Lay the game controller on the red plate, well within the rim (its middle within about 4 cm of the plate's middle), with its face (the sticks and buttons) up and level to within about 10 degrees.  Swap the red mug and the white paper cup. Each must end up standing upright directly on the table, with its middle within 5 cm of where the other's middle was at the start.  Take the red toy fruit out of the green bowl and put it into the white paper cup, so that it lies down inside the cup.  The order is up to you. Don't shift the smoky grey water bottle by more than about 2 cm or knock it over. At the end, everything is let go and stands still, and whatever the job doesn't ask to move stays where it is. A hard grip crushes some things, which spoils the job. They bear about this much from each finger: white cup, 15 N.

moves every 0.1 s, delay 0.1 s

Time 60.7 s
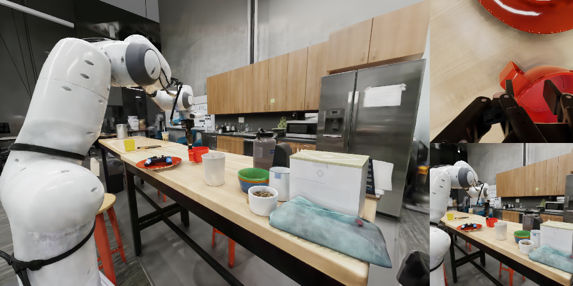C510 R464546485501600509470491595040e441465362

R538500511502494505500
R519501510501495505500
R506500508500496505500
R498499507500497505500
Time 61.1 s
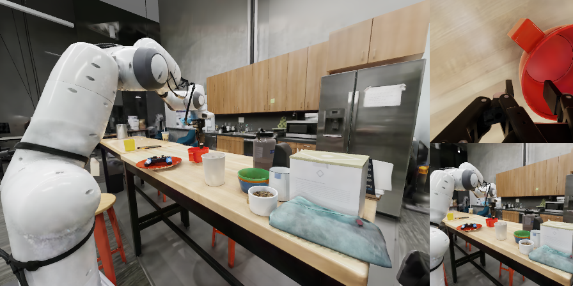C510 R477546487500599512467489594040e445468364

R496499505499497505500
R496499504499497505500
R496500504499497505500
R497500503499498504500
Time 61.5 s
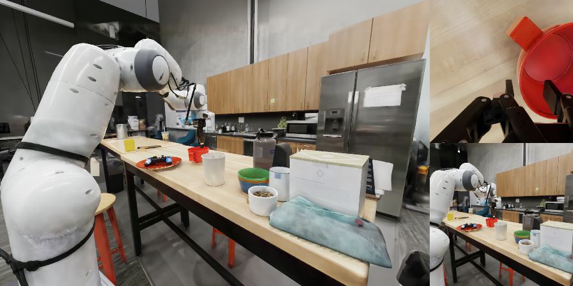C510 R477545488499599512466489593040e446469364

R498501503499499503500
hold
hold
hold
